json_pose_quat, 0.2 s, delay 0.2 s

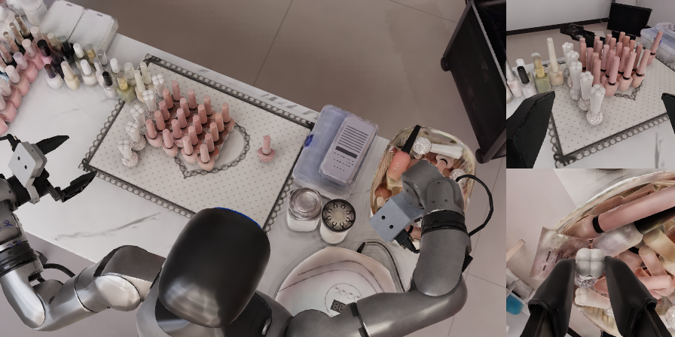R 301 -239 116, 0 -20 -98, 55 82 -17, 22. L 166 343 160, 86 -46 -23, -47 -88 4, 82. Camera -163 -116 1320, 34 14 -93, 38 -93 0
{"right": {"position": [0.301, -0.239, 0.116], "rotation": [0.029, 0.283, 0.954, -0.096], "gripper": 0.022}, "left": {"position": [0.166, 0.343, 0.160], "rotation": [0.165, 0.765, -0.176, 0.597], "gripper": 0.082}}

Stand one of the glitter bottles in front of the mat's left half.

{"right": {"position": [0.303, -0.228, 0.155], "rotation": [0.054, 0.280, 0.956, -0.073], "gripper": 0.000}}
